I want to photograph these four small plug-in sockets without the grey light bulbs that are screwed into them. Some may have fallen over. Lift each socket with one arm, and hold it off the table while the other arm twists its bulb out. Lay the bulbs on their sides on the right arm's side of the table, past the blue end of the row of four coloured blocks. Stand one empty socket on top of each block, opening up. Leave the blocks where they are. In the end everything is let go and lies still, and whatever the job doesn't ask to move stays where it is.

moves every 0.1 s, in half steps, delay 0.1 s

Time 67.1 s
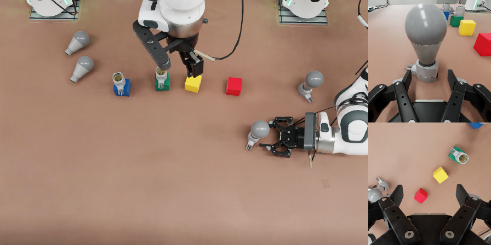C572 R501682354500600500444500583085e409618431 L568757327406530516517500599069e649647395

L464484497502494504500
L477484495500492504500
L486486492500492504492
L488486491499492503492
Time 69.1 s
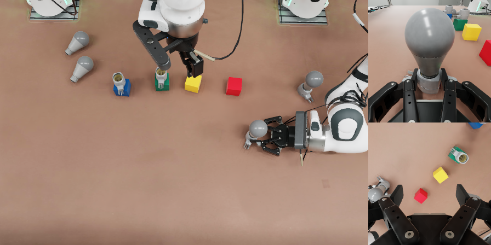C572 R501682354500600500444500583085e409618431 L560756327405529515515499599046e647646394

L501492497
L501492497
L501468497
L500446500
L486410508
L474380519
L441384537500496500490
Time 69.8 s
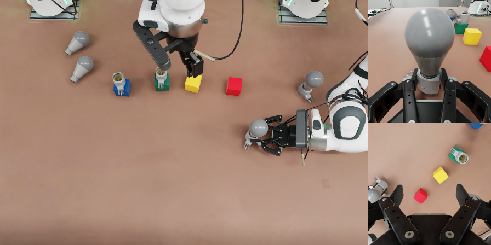C572 R501682354500600500444500583085e409618431 L558749326405529514514500599046e646641396

L414398555
L392428569503494496490
L381450575503494496490
L378464572501494497490
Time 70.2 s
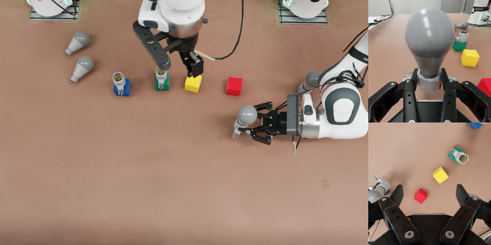C572 R501682354500600500444500583085e409618431 L544733332405528511512500599046e641629402

L376466566
L377464559497496499490
L377460554
L375456551496494500490
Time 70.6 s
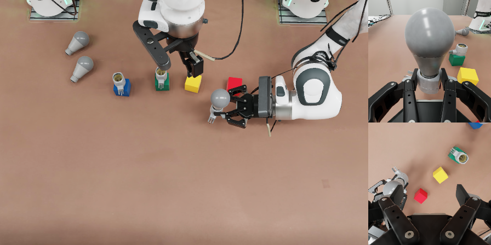C572 R501682354500600500444500583085e409618431 L524729343405529509509498600046e634623405

L372454550496494500490
L387456544494496501490
L401458536494498501490
L430464518494498501490
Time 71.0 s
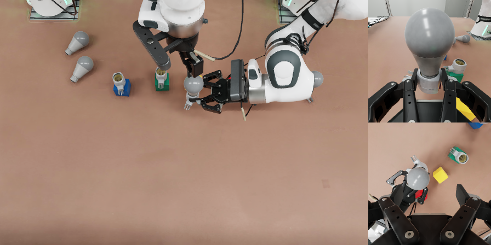C572 R501682354500600500444500583085e409618431 L504724353405530507506497600046e627621407

L450468505495498503490
L473474492495498503490
L484476484494498506490
L491478480494498506490
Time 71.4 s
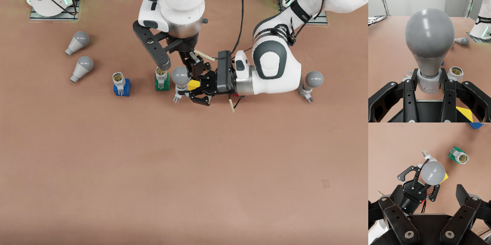C572 R501682354500600500444500583085e409618431 L497723358405531507506497600046e623619408

L491478480494498506490
L491478480496498505490
L491478480496498505490
L492478482496498505490
L492478482496498505490
L492478482496498505490
L490478482496498505490
L490478482496500505490
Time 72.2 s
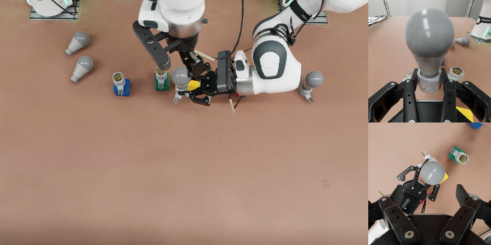C572 R501682354500600500444500583085e409618431 L497723357405531506505498600046e623619408

L490478482496500505490
L491480484496500505490
L491480484496500505490
L491480484496500505490
L491480484496500505490
L491480484496500505490
L491482487
L492486490
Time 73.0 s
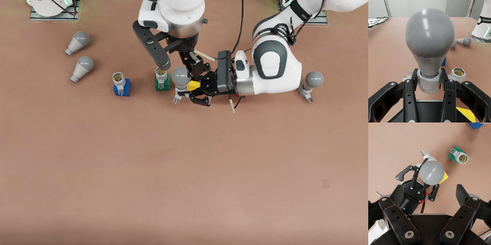C572 R501682354500600500444500583085e409618431 L497722356405531505505499600045e623619408

L494492494
L496496497
L497498499
L497498499
L497498499
L497498499
L497498499
hold
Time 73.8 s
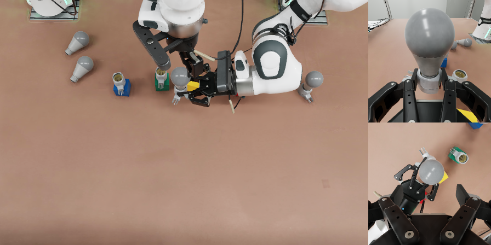C572 R501682354500600500444500583085e409618431 L497720355405530505505500600045e623619408

hold
hold
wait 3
R499528503
R498558505
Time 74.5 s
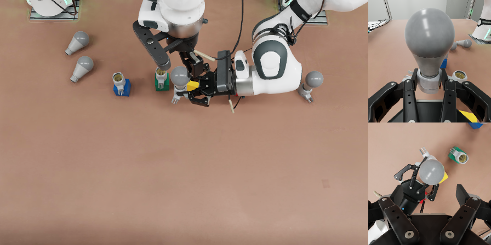C572 R501682354500600500444500583085e409618431 L496720355405529505505500600045e623619408

R497586506
R495600507
R495590507
R497574506
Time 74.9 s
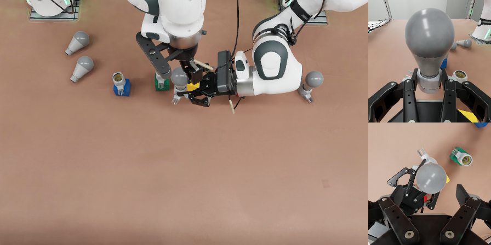C572 R501694355500600500443500582085e409618431 L497720355405529505505500600045e623619408

R497552504500500500495
R500540500499500498495
R502526499499500498495
R504520498
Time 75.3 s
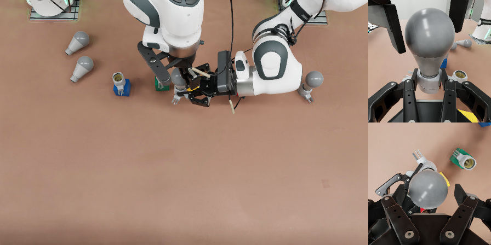C572 R500703356500600500443499582080e409618431 L497720355405529505505500600045e623619408

R504510498500500500460
R503504496499502498460
R504502495499502498460
R503502496499502498460
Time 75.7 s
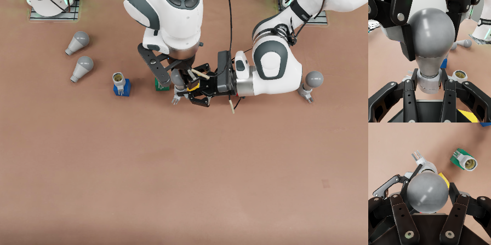C572 R500705356500600500443500582062e409618431 L496720355405529505505500600045e623619408

R502504499500500500460
R502502499500500500460
R502502499500500500460
hold
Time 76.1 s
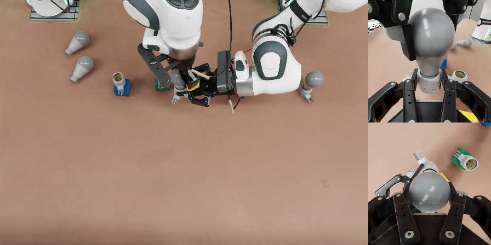C572 R500705356500600500443500582059e409618431 L496720355404529505505500600045e623619408

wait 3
R502500499500476500490
R502498499500452500490
R502492499500420500490
R502488499500396500490
R503482501498384501490
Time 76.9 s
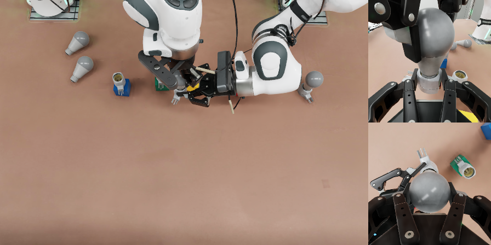C572 R500705355501600501423500564059e408618430 L496720355404529505505500600045e623619408

R503476501496382502490
R504472500496390502490
R505468502496398502490
R507466501496406502490
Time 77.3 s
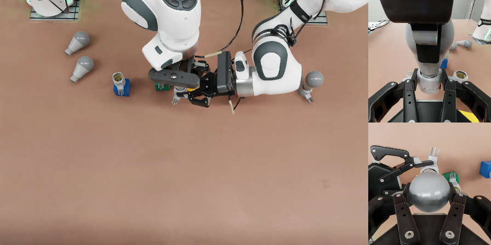C572 R500705355501600501400501508059e407618429 L496720355404529505505500600045e623619408

R507464501496410502490
R510462501498412501490
R510460501497410499490
R510462501497404499490
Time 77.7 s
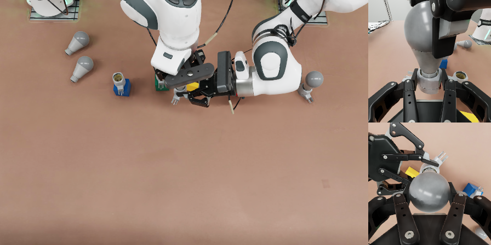C572 R499703355500600501408501461059e406617428 L496719355404529505505500600045e623619408

R512464500497398499490
R513464502497388499490
R513466502498382501490
R509474500496392502490
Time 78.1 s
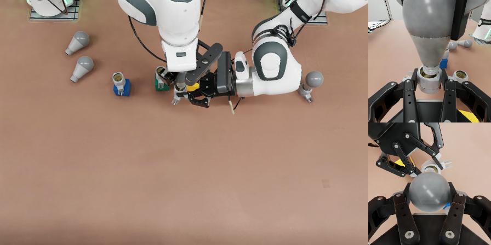C572 R500699356502600502443502418059e404617427 L496720355404529505505500600045e623620408

R500482491495404503490
R494488485496438505490
R492492482496466505490
R492494482496486505490
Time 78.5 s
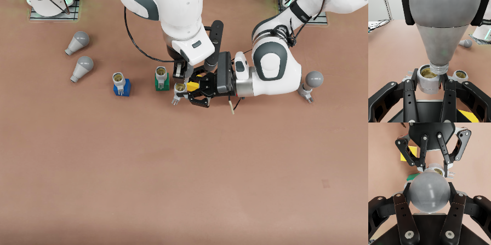C572 R502697358502600502486503401059e403616427 L496720355404529505505500600045e623620408

R493494483496494505490
R493494483496498505490
R493494483496498505490
R493494483496500505490
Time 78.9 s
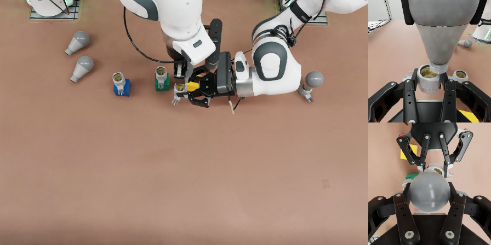C572 R501697357502600502490503401059e403616427 L496720355404529505505500600045e623620408

R493494483496500505490
R493494483496500505490
R493494483496500505490
R493494483496500505490
R497494486
R501496490
R503500494
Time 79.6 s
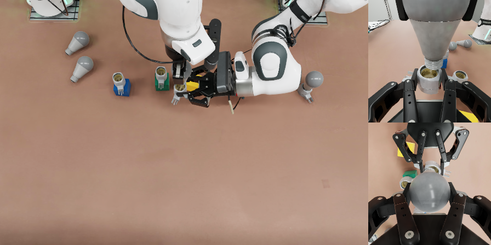C572 R500696356500600501491501400059e403616427 L496720355404529505505500600045e623620408

R504504495
R505506497
R505506497
R505506497
R505506497
R505504497
R504502498
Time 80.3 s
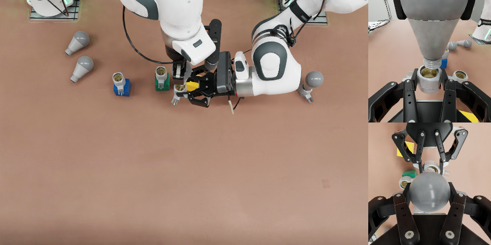C572 R500696356500600500491500400059e403617426 L496720355404529505505500600045e623620408

hold
hold
hold
hold
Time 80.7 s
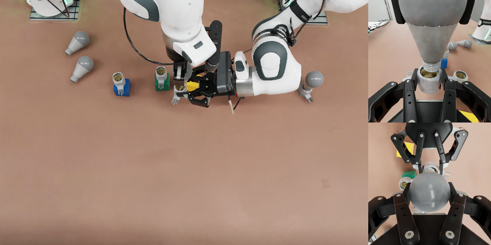C572 R501697355500600501491501400059e404617426 L496720355404529505505500600045e623619408

hold
hold
hold
hold
R491484496500498496490
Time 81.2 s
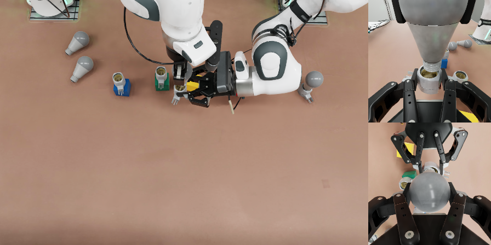C572 R501696355500600501490501401059e403617426 L496720355404529505505500600045e623619408

R480470493500498491490
R440482478501492472490
R402496467500486454490
R362522464500482443490
R330538468499484441490
